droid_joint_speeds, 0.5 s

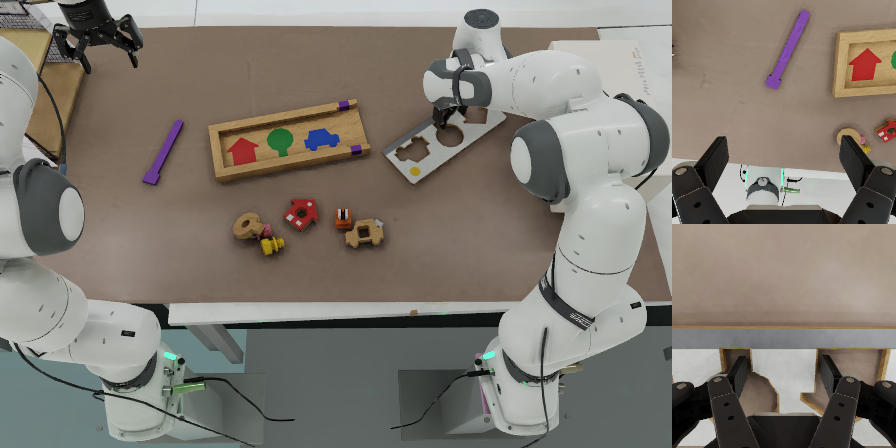R joints 13 21 -4 -115 0 137 -26, 596 -318 10, 0 0 -100, 60 -80 0, 67. L joints -13 -3 8 -97 -2 85 -7, 500 419 328, -17 -4 -98, 13 -99 2, 88. Camera -241 -13 1200, 42 0 -91, -1 -100 0

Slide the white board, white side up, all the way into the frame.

[0.00, 0.00, 0.00, 0.00, 0.00, 0.00, 0.00, 0.23, 0.00, 0.00, 0.00, 0.00, 0.00, 0.00, 0.00, 0.00]
